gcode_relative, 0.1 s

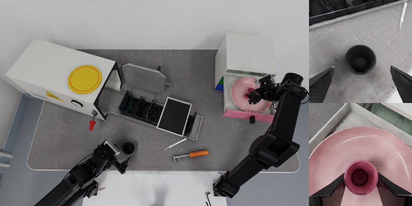R 423 -463 186, 51 27 -82, 47 -88 0, 43. L 155 158 92, 50 -49 -71, -67 -74 4, 86. Camera -3 3 982, 42 0 -91, 0 -100 0

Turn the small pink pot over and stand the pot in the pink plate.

T1 G91 G1 X0.0 Y0.0 Z0.0 A0.0 B0.0 C0.0 S36.3
T2 G91 G1 X0.2 Y0.6 Z0.0 A0.2 B0.0 C-0.1 S86.6
